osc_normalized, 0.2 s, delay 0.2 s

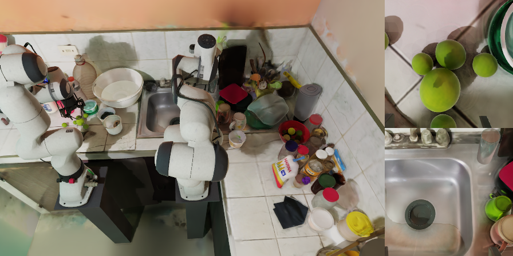R 354 -359 409, 49 0 -87, -1 -100 0, 88. L 408 398 94, 0 -1 -100, 70 -71 0, 76. Camera -599 -267 1189, 62 -3 -78, -5 -100 0

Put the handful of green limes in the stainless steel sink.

[0.000, 0.000, 0.000, 0.000, 0.000, 0.000, -0.99, 0.000, 0.004, -0.001, 0.000, 0.000, 0.000, -0.72]
